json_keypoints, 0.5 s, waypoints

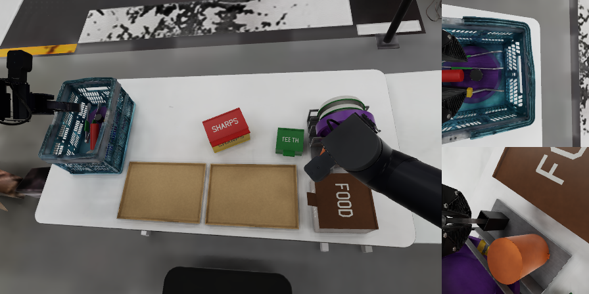R 467 -476 112, 29 -43 -85, 83 56 0, 7. L 593 400 198, 45 -3 -89, -7 -100 0, 39. Camera 143 -205 858, 41 16 -90, 4 -99 -16
{"right": {"points": [432.2, -424.5, 214.7, 456.2, -483.9, 112.4, 478.7, -468.6, 112.4]}, "left": {"points": [538.5, 404.1, 304.6, 590.8, 370.6, 197.7, 595.1, 429.7, 197.7]}}

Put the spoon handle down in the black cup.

{"right": {"points": [432.2, -423.8, 194.5, 441.1, -494.2, 92.8, 493.0, -459.5, 92.6]}, "left": {"points": [492.6, 403.2, 336.7, 534.3, 353.8, 226.0, 544.2, 443.0, 226.4]}}
